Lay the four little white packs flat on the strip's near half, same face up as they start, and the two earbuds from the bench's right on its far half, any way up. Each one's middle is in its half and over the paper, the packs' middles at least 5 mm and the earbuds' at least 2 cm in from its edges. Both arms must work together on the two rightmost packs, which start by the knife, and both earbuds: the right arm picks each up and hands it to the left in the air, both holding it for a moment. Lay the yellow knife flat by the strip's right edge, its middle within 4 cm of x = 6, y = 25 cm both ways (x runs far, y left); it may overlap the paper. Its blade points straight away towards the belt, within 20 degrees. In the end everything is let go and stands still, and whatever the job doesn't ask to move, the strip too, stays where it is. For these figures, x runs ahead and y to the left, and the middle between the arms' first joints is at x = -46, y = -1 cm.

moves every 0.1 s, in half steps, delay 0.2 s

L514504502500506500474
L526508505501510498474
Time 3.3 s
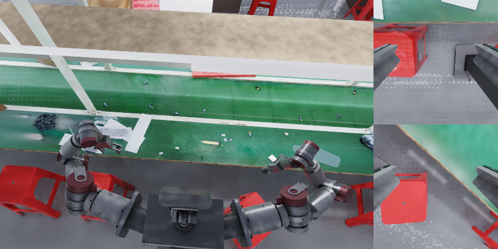C560 R620808357500595530581483556082e665764316 L394806379503600504599497490082e351761356

L557518510503524497482e509488511
L585528516505536497500e521488521
L602532521507544496500
L614534522508550494500
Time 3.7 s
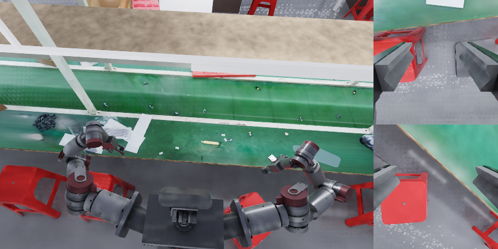C560 R620808357500595530581483556082e665764316 L405810381505600504596497471056e356762359

L619536519508552494500
L621538520507552496500
L621538520507550496500
L621538520508548494500
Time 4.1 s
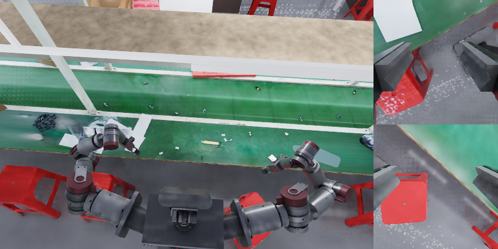C560 R620808357500595530581483556082e665764316 L429818385511599507576497435056e368764364

L617538519505544495500
L613538519505540497500
L595532518505532497500
L575526513503522497500
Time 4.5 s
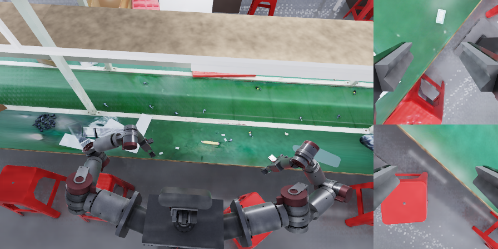C560 R620808357500595530581483556082e665764316 L451825388516598507551498414056e381765367

L552516508503514497500
L529510508502508499500
L511506505
L501502504
